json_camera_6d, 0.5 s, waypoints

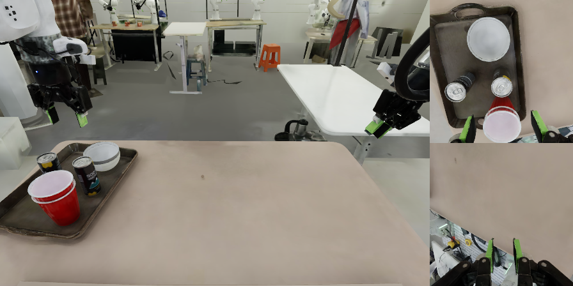R 412 -33 629, -54 75 39, 83 38 41, 30. L -381 -53 644, -1 83 55, 98 11 -14, 75. Camera 569, 1 -83 -55
{"right": {"position": [0.412, -0.033, 0.629], "rotation": [-0.161, -0.543, 0.824, 0.826, 0.384, 0.414], "gripper": 0.030}, "left": {"position": [-0.381, -0.053, 0.644], "rotation": [0.182, -0.544, 0.819, 0.983, 0.112, -0.144], "gripper": 0.075}}

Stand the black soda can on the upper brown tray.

{"done": true}
